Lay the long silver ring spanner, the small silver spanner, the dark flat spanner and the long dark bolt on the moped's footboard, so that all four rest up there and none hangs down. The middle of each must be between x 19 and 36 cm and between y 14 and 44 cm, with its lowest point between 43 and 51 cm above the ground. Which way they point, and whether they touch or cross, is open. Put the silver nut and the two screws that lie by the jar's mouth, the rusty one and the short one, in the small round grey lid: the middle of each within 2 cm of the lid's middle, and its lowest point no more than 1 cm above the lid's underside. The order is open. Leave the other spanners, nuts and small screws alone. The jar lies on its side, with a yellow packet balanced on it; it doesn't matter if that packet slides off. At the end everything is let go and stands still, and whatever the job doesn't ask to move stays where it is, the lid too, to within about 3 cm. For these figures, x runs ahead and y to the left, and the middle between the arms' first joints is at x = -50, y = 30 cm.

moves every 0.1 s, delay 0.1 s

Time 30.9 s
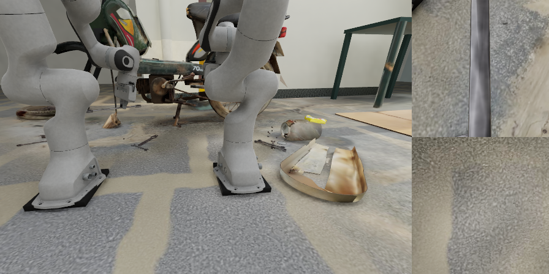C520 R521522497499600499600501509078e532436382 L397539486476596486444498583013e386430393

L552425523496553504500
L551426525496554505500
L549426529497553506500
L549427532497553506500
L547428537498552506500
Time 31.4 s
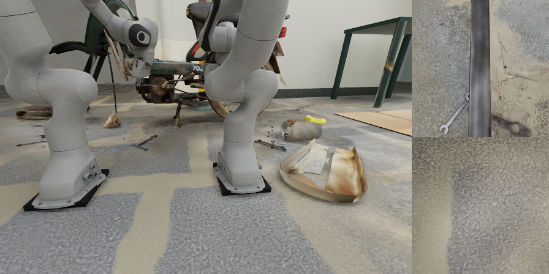C520 R521522497499600499600501509078e532436382 L417512496470595506509497600013e386430387

L546430541498551506500
L543434550498549506500
L541437558497547506500
L534444569497544506500
L529449579497542506500
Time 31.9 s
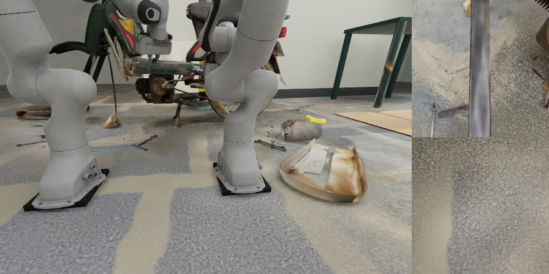C520 R521522497499600499600501509078e532436382 L433485511476593527566495575013e387430394

L519458589497538505500
L513464596498534504500
L505474602498526503500
L500480606499519502500
L495488608499512502500
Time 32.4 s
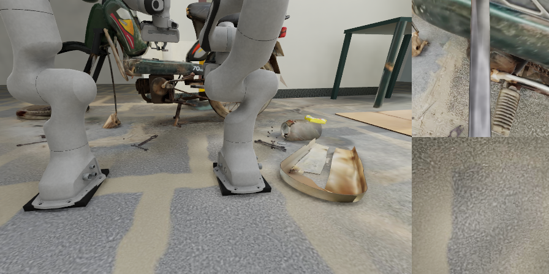C520 R521522497499600499600501509078e532436382 L435471541485592535590498544013e389433416

L492493608498506502500
L491502600497503501500
L491508593497502501500
L494517577
L496522562
